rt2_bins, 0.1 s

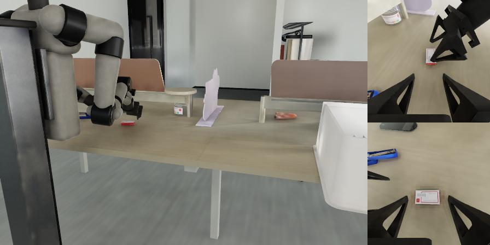R 462 25 45, 54 37 -76, 42 -90 -14, 89. L 435 121 60, 35 -74 -57, -91 -42 -1, 64. Camera -676 -784 389, 88 39 -26, 40 -92 0

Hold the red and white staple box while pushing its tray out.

0 127 126 131 137 140 130 0 128 128 128 128 128 128 74
